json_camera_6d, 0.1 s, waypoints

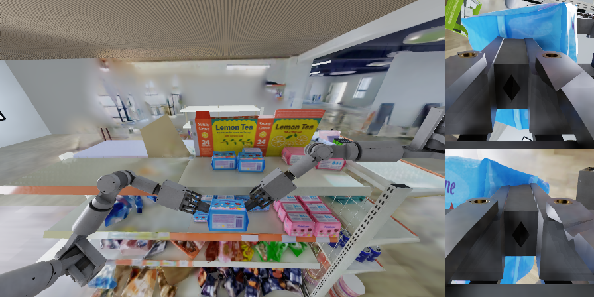R 99 242 516, -70 67 25, 71 67 22, 0. L -60 249 513, 92 39 7, 40 -89 -20, 0. Base. Camera 779, -1 -90 -44
{"right": {"position": [0.099, 0.242, 0.516], "rotation": [0.021, -0.336, 0.942, 0.712, 0.666, 0.222], "gripper": 0.000}, "left": {"position": [-0.060, 0.249, 0.513], "rotation": [0.015, -0.215, 0.977, 0.398, -0.894, -0.203], "gripper": 0.000}, "base": [0.000, 0.000, 0.000]}

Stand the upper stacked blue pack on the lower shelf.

{"right": {"position": [0.099, 0.264, 0.525], "rotation": [0.025, -0.340, 0.940, 0.721, 0.657, 0.219], "gripper": 0.000}, "left": {"position": [-0.061, 0.270, 0.522], "rotation": [0.015, -0.215, 0.977, 0.398, -0.894, -0.203], "gripper": 0.000}, "base": [0.000, 0.000, 0.000]}
